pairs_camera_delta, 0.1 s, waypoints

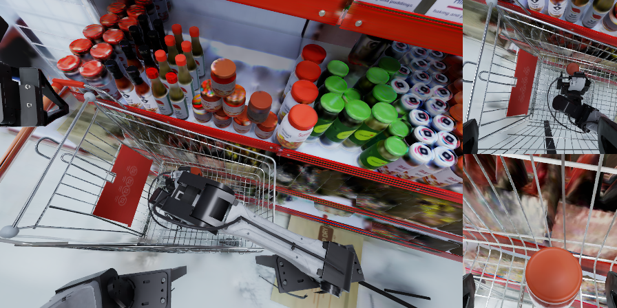R -181 93 827, -1 -56 83, 100 -1 1, 91. L -294 -67 288, -9 -5 99, 100 -3 9, 87. Camera 562, 5 -45 -89

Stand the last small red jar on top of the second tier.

R: position x=+12 y=+17 z=+26 rotation rx=-2.7 ry=+2.7 rz=-3.2 grip=+1 | L: position x=+1 y=+1 z=+1 rotation rx=-0.3 ry=+0.4 rz=+0.7 grip=-1
